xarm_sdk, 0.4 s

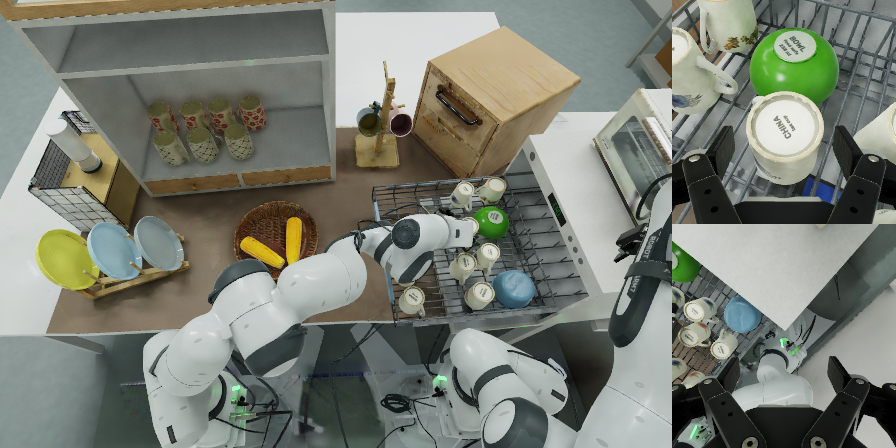R 137 -585 431, -1 0 -100, -73 -68 1, 88. L 394 -389 162, 36 -68 -64, -89 -46 -2, 76. Camera -89 18 1090, 49 -2 -87, -5 -100 0
right.set_servo_cartesian([136.6, -584.7, 431.1, 179.6, 0.1, -46.9])
right.set_gripper_position(849)
left.set_servo_cartesian([394.2, -389.3, 161.8, -178.5, -50.3, -64.1])
left.set_gripper_position(739)

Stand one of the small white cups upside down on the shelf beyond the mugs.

right.set_servo_cartesian([136.5, -584.9, 431.2, 179.6, 0.1, -46.9])
right.set_gripper_position(850)
left.set_servo_cartesian([396.4, -394.5, 160.2, -179.3, -50.4, -63.6])
left.set_gripper_position(734)
